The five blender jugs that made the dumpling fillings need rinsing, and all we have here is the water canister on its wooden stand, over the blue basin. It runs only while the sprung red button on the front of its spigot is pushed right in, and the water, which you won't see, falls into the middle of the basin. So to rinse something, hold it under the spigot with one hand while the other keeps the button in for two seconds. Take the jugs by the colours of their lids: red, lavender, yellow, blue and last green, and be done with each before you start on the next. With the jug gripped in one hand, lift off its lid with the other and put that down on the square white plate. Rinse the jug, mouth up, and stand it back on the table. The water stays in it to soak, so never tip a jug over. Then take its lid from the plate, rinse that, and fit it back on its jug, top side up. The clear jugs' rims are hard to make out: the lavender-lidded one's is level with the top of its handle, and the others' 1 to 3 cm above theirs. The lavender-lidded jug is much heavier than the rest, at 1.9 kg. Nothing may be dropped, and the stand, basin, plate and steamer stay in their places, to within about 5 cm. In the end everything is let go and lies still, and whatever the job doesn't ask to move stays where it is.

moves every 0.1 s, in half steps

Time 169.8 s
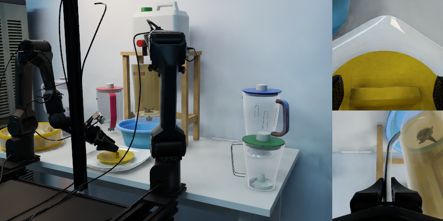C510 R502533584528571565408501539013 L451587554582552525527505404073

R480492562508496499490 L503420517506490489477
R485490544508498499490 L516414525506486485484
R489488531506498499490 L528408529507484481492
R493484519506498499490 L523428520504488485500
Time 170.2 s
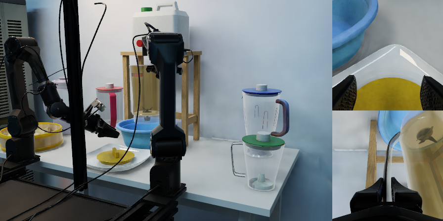C510 R500535591528570565408501539013 L453576558583546532533506406054

R494484511506498499490 L523428522504488485484
R497484506506498499490 L524422526505486483484
R497486506506498499490 L528408531505484481492
R497486506506498499490 L522424526505486483500
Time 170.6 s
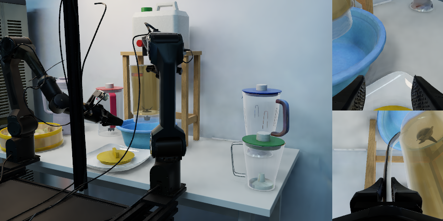C510 R500535591528570565408501539013 L456566560584539537538506408038

R497486506506498499490 L520422527504486485484
R497486506 L520416529505486483484
R497488504 L521400534507484481492
R498490502 L516420527506486485500
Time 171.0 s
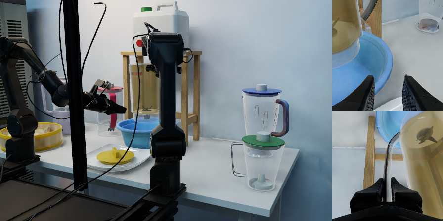C510 R499534592528569567408500538013 L459554564584532544545505411023

R498494500 L513420530506486487485
L511412534506486485485
L512398536507484483493
L510418528506488487500
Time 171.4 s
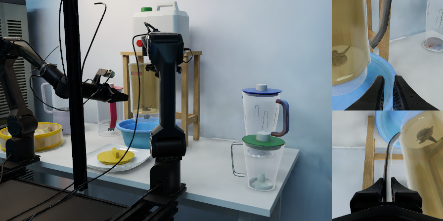C510 R499533592528569567408500538013 L462543568583526550550505414007

L508418530506486487492
L507410533506486487492
L506396537506484485500
L503416531506488489500
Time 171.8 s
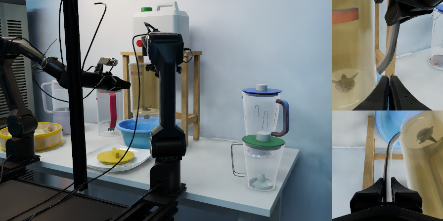C510 R499533592528569567408500538013 L464532572581520555555505417000

L501416531506488489500
L499412532506488489500
L501398535506486487500
L498418528506488489500
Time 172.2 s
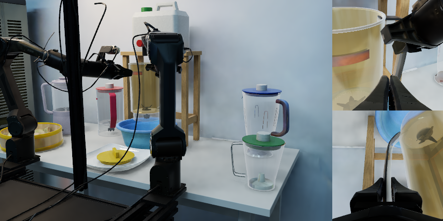C510 R499533592528569567408500538013 L465522575579516559559505419000

L495418530506490489500
L495412534506490489500
L496400538508488489500
L496418528506492491500
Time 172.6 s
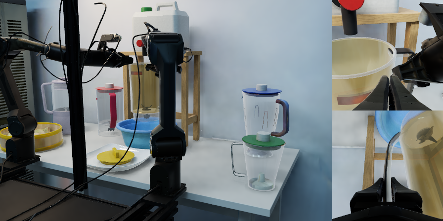C510 R499533592528569567408500538013 L466509580576510564564505423000

L498420528505494493500
L499418532505494493500
L501416533507494491500
L511436536507496493500
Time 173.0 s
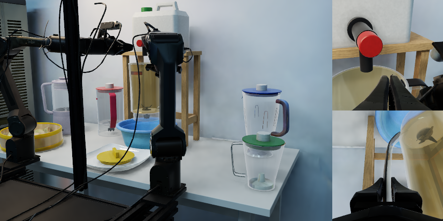C510 R499533592528569567408500538013 L466497586573505568568505426000

L520456540505498497500
L526474543
L526482541
L518488527
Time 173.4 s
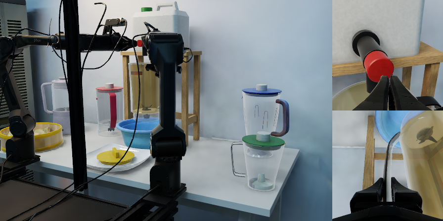C510 R499533592528569567408500538013 L469494593572504569569506427000

L517488523
L513486522
L513484520
L511484518
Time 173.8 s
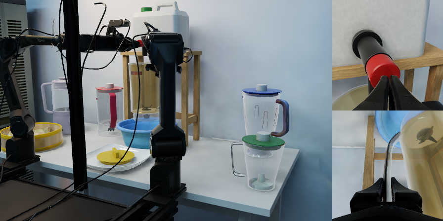C510 R499533592528569567408500538013 L472495596573505569568506427000

L508482513
L508482511
L508484515
L509484520
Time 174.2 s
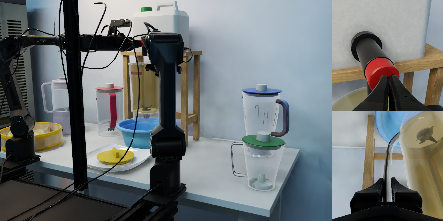C510 R499533592528569567408500538013 L473495598573505568568506427000

L507484517
L506484513
L502484511
L500486512
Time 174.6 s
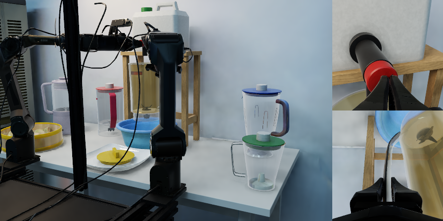C510 R499533592528569567408500538013 L474494598574505567567505426000

L500486512
L500486512
L500486512
L500486512
L500486512
L500486512
L500486512
L500486512
L500486512
L500486512
L500486512
L500486512
L500486512
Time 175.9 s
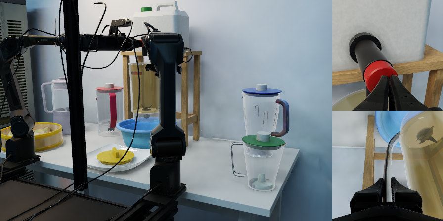C510 R499533592528569567408500538013 L474494598574505567567505426000

L500486512
L500486512
L500486512
L500486512
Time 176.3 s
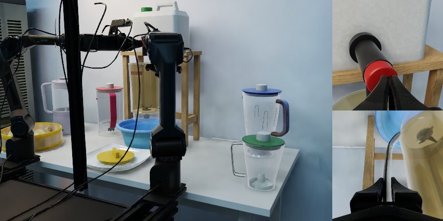C510 R499533592528569567408500538013 L474494598574505567567505426000

L500486512
L500486512
L500486512
L500486512
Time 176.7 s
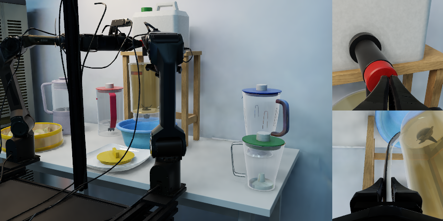C510 R499533592528569567408500538013 L474494598574505567567505426000

L500486512
L500486512
L500486512
L500486512
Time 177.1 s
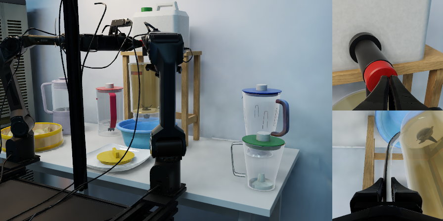C510 R499533592528569567408500538013 L474494598574505567567505426000

L500486512
L500486512
L500486512
L500486512
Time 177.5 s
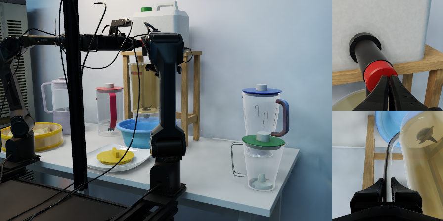C510 R499533592528569567408500538013 L474494598574505567567505426000

L500486512
L497486506
L494488501
L486490488
L479492477
R507500491 L472494469
R515500482500504500490 L470494471
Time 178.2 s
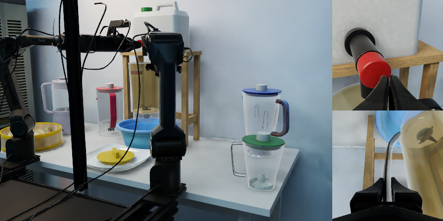C510 R499532592528568568408500538013 L472496594574505567566506425000

R530498464500510500490 L471490475
R542500450500514502490 L475484482501498494500
R557500436498516500490 L479484493501498494500
R564502429494516499490 L484484498
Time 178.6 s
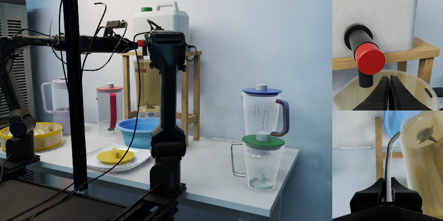C510 R505530584531567567410498543013 L470496590574505567567506426000

R560504430494514499490 L488482502
R560510430492512497490 L488482502
R556516428492510499490 L488482502
R556518428492510501490 L489482502
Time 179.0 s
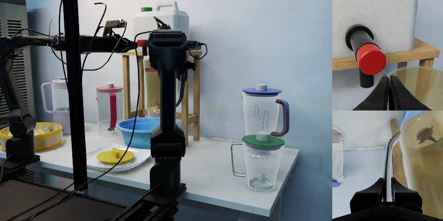C510 R515529573537567565413500550013 L470495590574504567567505426000

R560520430494512501490 L491486503
R561524433494514501490 L496490501
R561526437496516501490 L498494500
R565530449496518501490 L498496500
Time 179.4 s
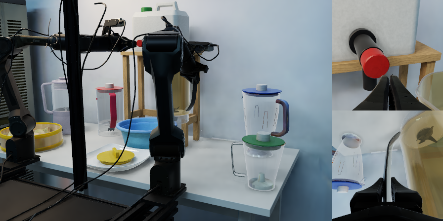C510 R526531561543568560418501558013 L469494590574503567567505426000

R569532458498522502490
R570534466498522502490
R574538483498524502490
R575542500500524502490
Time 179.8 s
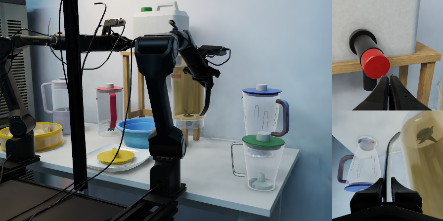C510 R538534555551568553427501569013 L469494590574503567567505426000

R575544512500522502490
R572552532500518502490
R568556545498514502490
R562556554497512504490
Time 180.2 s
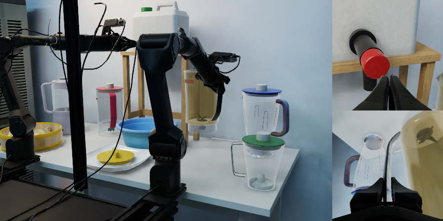C510 R549541560556568547435501576013 L469494590574503567567505426000

R559554560500508502490
R555550563
R553548565
R549550564
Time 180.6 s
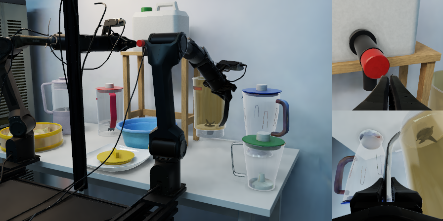C510 R558548570557568546437501577013 L469494590574503567567505426000

R544548557
R537546548
R524532530
R516532515
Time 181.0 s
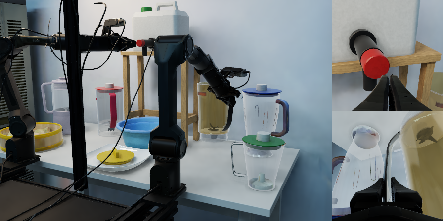C510 R562554576557568546437501577013 L469494590574503567567505426000

R509536507
R507540505
R506544501495500503490
R504542499495500505490
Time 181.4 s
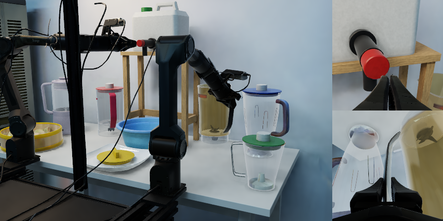C510 R563557578557567547436500577013 L469494590574503567567505426000

R505540497495502505490
R505538495
R503538494
R503540494
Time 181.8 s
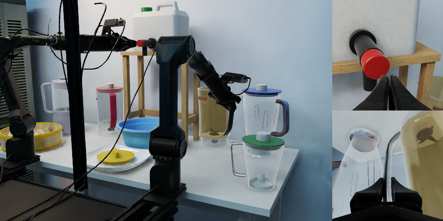C510 R563560578557568547437500577013 L469494590574503567567505426000

R503534494
R503528494
R503524494
R503522494
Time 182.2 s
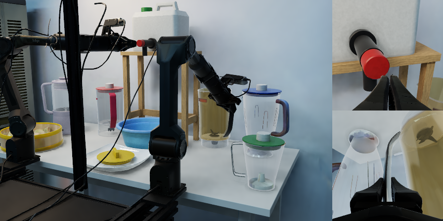C510 R563561578557568547437500577013 L469494590574503567567505426000

R503522494495500503490
R503520494
R503512496
R500508498
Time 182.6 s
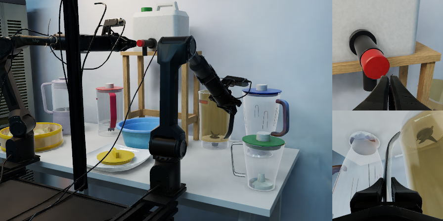C510 R564563577557568546437500578013 L469494590574503567567505426000

R498506498
R498506498
R498506498
R498506498
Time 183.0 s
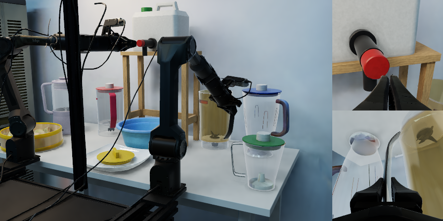C510 R564563577556568546437500578013 L469494590574503567567505426000

R498506500
R498504500
R498504500
R498504500
R498504498
R500504498
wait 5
R500502500498500500532
R500502500498500500532
R500502498498502500524
R500502498500502500506
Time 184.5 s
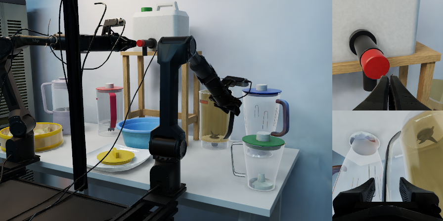C510 R564563577556569546436500577043 L469494590574503567567505426000

hold
hold
hold
hold
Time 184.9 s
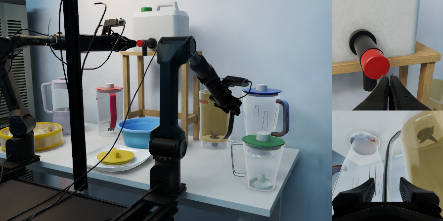C510 R564563577557568546437500578044 L469494590574503567567505426000

hold
R495496493
R488488486
R479476478
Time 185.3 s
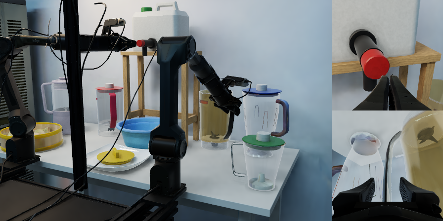C510 R563562576557569545437500578044 L469494590574503567567505426000

R470464473
R457462467497496504500
R446468459495494505500
R429490463496486512500
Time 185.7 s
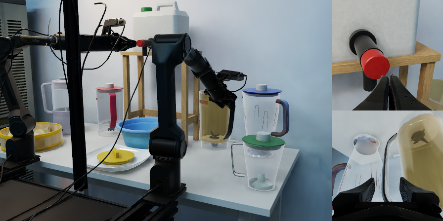C510 R556556572555569547436499577044 L469494590574503567567505426000

R418510471498480516500
R416520479498476516500
R415524489501474516500
R412522496506474515500
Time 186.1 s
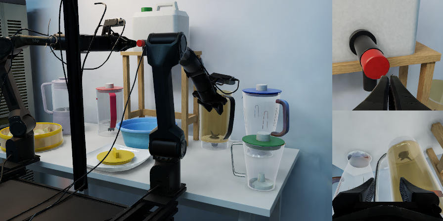C510 R543560568542575551428494569044 L469494590574503567567505426000

R409522502508472515500
R437510502507480509500
R439510503507480507500
R431514503509478507500
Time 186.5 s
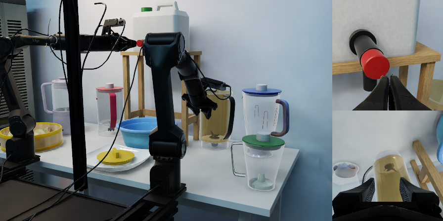C510 R531564568531577556421487560044 L469494590574503567567505426000

R417520503511474510500
R441512503509480507500
R441510503509480506500
R431512501510476504500
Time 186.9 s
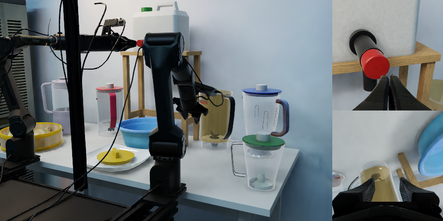C510 R519568568519577561415482550044 L469494590574503567567505426000

R417518501512472504500
R441510501510480502500
R443508499510480500500
R436510498511478498500
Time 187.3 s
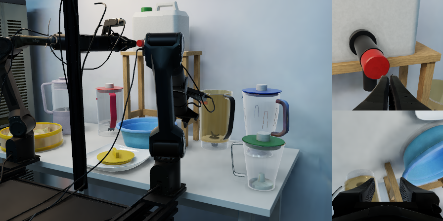C510 R508571568510575565410479538044 L469494590574503567567505426000

R422516496511472496500
R416518493513470494500
R416516491514468490500
R430512493514472490500
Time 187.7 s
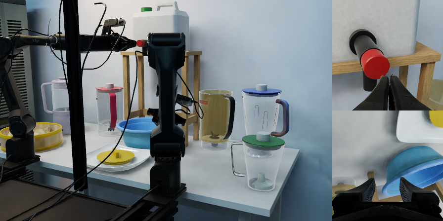C510 R493576566500572569404480521044 L469494590574503567567505426000

R431510491514470490505
R427512488514468486505
R439512488512472488500
R437514486512472486500
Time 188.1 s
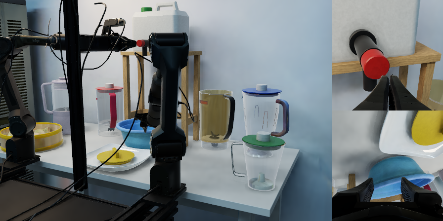C510 R482578563491568573401484503048 L469494590574503567567505426000

R432518483512474488500
R436520482512474488500
R437518478512478490500
R433518475512478490500
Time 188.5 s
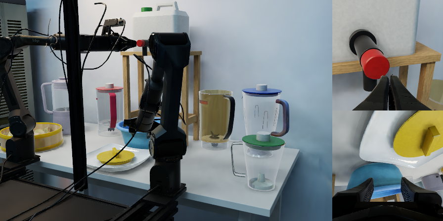C510 R469581560483564575402489486048 L469494590574503567567505426000

R433518473512478488500
R440518472512482488500
R446514473510486487500
R455512475510490489500
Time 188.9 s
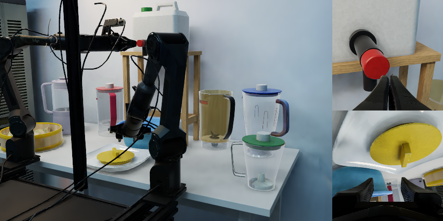C510 R457583555477561576404495474048 L469494590574503567567505426000

R472510483507494491500
R480508485506496491500
R484506485506496491500
R488506488506496491500
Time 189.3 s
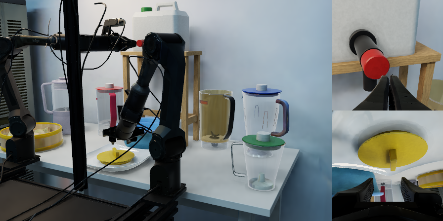C510 R452584552475560576405499470048 L469494590574503567567505426000

R491506491506498491500
R493506493505498493500
R497504493503500492500
R499502496503500492500
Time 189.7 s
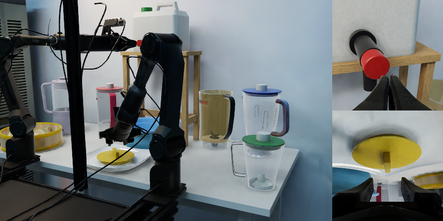C510 R450585550475560576405502468048 L469494590574503567567505426000

R497502495503500492500
R494502497505500495500
R498500500505500497500
R502496502
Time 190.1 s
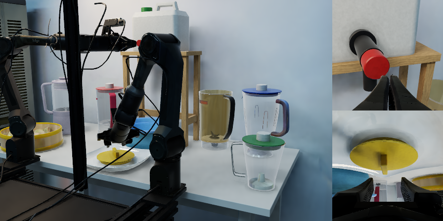C510 R448586549475560576406504467048 L469494590574503567567505426000

R505496505
R505498505
R505498505
R505498505
R506498503
R504500503
